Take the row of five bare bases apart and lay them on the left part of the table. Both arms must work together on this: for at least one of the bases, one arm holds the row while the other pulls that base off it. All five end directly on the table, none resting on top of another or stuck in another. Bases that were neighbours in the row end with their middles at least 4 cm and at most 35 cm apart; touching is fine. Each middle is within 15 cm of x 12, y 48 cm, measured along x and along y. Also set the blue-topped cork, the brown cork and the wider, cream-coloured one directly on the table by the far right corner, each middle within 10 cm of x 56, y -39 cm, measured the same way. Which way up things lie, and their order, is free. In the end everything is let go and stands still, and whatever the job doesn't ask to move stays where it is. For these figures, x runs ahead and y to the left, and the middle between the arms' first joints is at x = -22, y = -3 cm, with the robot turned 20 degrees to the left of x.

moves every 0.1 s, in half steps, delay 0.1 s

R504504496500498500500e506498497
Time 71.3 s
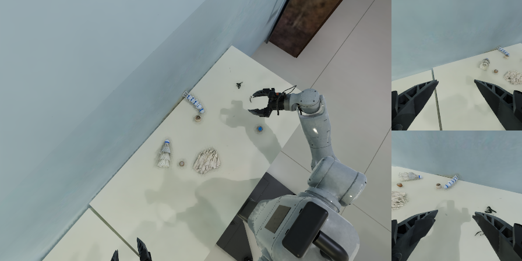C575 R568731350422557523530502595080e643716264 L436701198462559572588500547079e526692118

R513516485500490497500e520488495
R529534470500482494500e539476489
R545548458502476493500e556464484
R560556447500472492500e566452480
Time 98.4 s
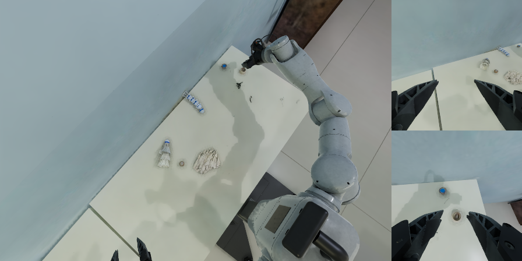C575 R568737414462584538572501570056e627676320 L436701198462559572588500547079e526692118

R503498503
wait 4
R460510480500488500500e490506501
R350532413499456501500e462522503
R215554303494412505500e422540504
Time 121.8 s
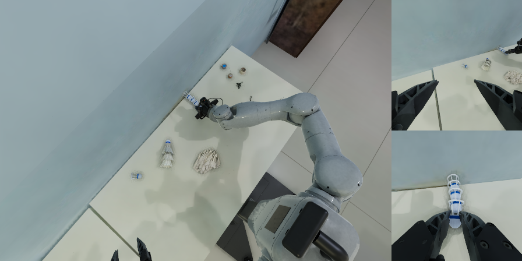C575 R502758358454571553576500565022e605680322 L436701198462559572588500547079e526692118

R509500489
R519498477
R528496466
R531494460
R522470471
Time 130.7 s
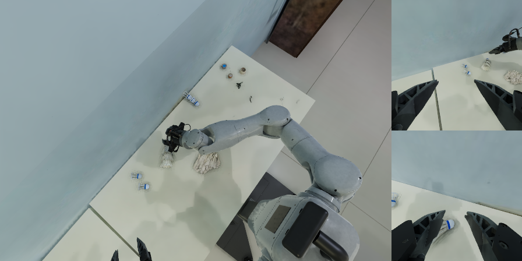C575 R467743320436570533545499589048e584687314 L436701198462559572588500547079e526692118

R639520655500536497500e605458545
R637514635500536500500e598458532
R626510612500534500500e586462521
R610508586499528499500e570468514
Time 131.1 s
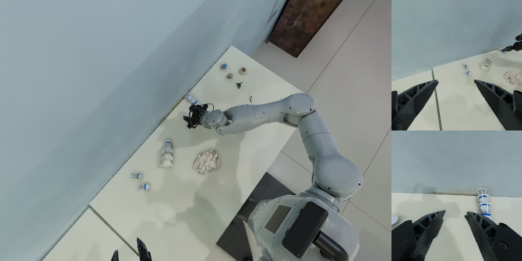C575 R494747347447570547567500575048e603679322 L436701198462559572588500547079e526692118

R584504561499520499500e554476508
R550502536500512500500e532486503
R518500513e513494502
hold
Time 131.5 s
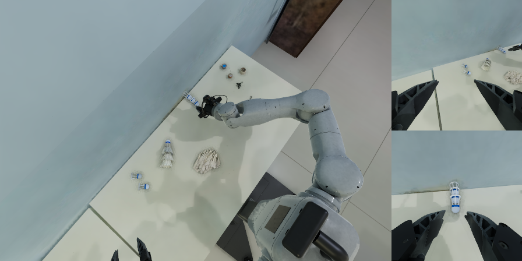C575 R506747356452571552574500568048e611676323 L436701198462559572588500547079e526692118

hold
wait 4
R491512508
R484526518
R475542526
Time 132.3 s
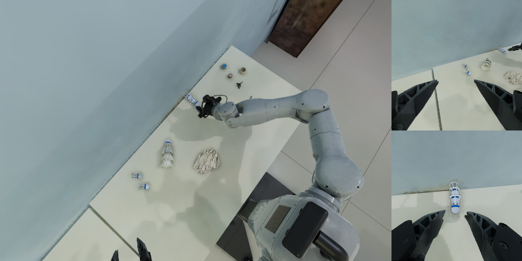C575 R504749357452571552574500568048e609677323 L436701198462559572588500547079e526692118

R472554532
R476548527
R481538523
R488520511500500500460
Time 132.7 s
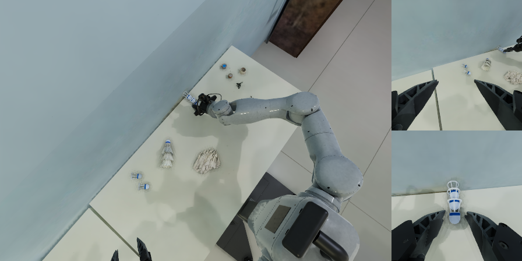C575 R499758363452571552574500568042e603680322 L436701198462559572588500547079e526692118

R497510503500500500460
R500504500501500499473
R500504500501500499487
R499504499500498500487
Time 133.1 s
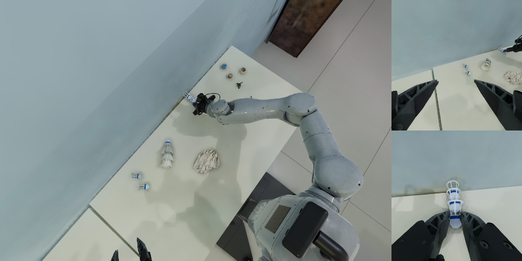C575 R498758363452570552574500568023e602680322 L436701198462559572588500547079e526692118

R500504500500498500487
R513502491
R523500481
R532498470
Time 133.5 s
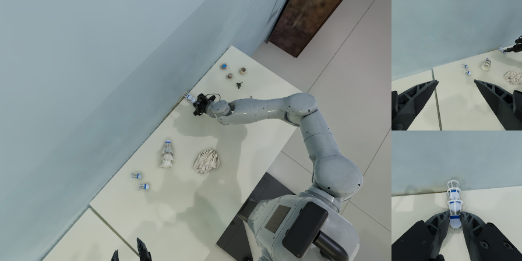C575 R500758362452570552573500568023e604680322 L436701198462559572588500547079e526692118

R535494464
R528470474
R516450485
R504432496
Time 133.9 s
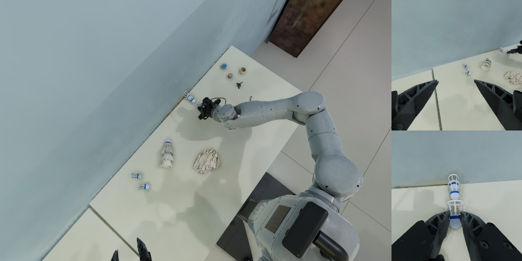C575 R506753356452571552573500568023e610677323 L436701198462559572588500547079e526692118

R499428499
R500430497
R500430497
R501440499
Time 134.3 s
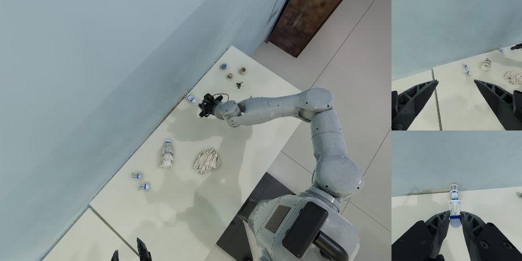C575 R507740355452571552573500568023e613673324 L436701198462559572588500547079e526692118

R500448500
R500472500
R497486503
hold
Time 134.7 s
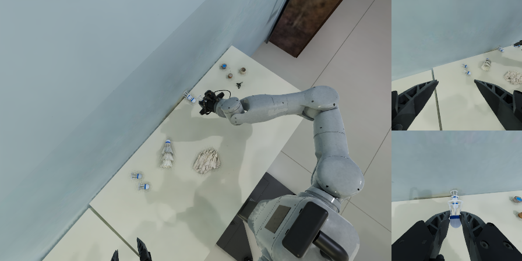C575 R507734355452571552573500568023e614671324 L436701198462559572588500547079e526692118

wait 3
R490502493499498501490e493502501
R462506467496490501490e474504502
R425514431494480503490e446508501
R389518390494468503490e419512499
